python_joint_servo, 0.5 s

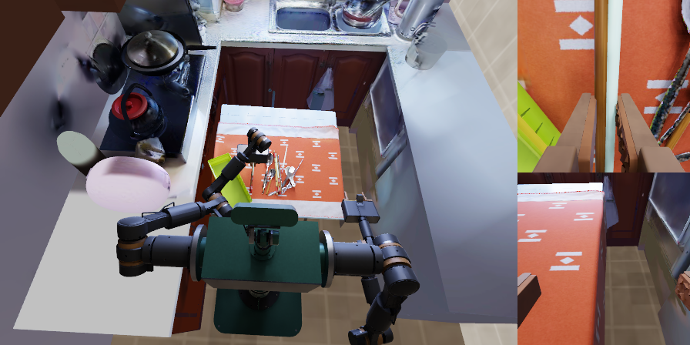R joints 65 -90 74 128 -27 -35 -158, 358 -424 88, 94 1 -34, 1 -100 -2, 72. L joints -128 -128 122 -66 8 116 -43, 503 56 81, 5 0 -100, -3 -100 -1, 9. Camera -177 9 1243, 48 1 -88, 4 -100 1
right.servo_j([1.131, -1.567, 1.287, 2.233, -0.469, -0.619, -2.759])
right.gripper.move(0.072)
left.servo_j([-2.239, -2.234, 2.129, -1.155, 0.135, 2.025, -0.748])
left.gripper.move(0.009)

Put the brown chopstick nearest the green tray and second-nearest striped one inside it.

right.servo_j([1.125, -1.568, 1.292, 2.227, -0.469, -0.607, -2.759])
left.servo_j([-2.030, -2.213, 2.068, -1.586, 0.397, 2.250, -0.825])
left.gripper.move(0.000)
